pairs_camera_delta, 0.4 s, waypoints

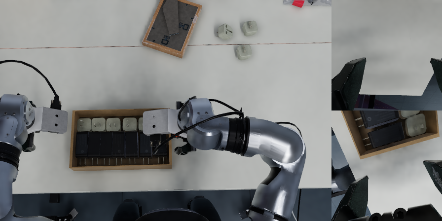R 30 55 819, -17 30 94, -2 -95 31, 72. L -312 49 831, -16 31 94, 2 95 -31, 72. Camera 917, 0 -31 -95

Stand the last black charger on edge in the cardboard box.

done
